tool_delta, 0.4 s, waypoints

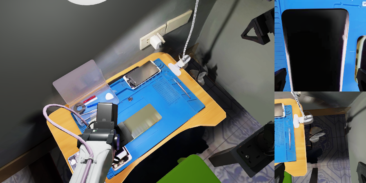R 336 401 385, -24 88 41, 85 -2 53, 90. L -91 670 121, -5 98 17, 82 -6 57, 89. Camera 707, 0 90 43, 100 0 0

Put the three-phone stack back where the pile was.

R500500500 L497492514506496499499
